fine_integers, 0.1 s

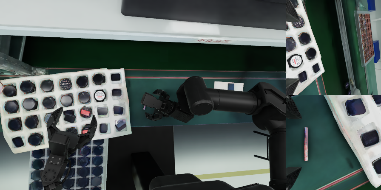R 281 28 39, 9 24 -97, 93 -38 -1, 96. L 265 328 207, 78 -22 -59, -28 -96 -1, 108. Camera 303 212 895, 2 -17 -99, -1 -99 17
28127,2779,3854,-24672,-16598,-3188,9650,26458,32821,20682,26685,-3881,13605,10800

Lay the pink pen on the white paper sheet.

28127,3166,3858,-24667,-16573,-3206,9650,26458,32821,20682,26685,-3881,13605,10800
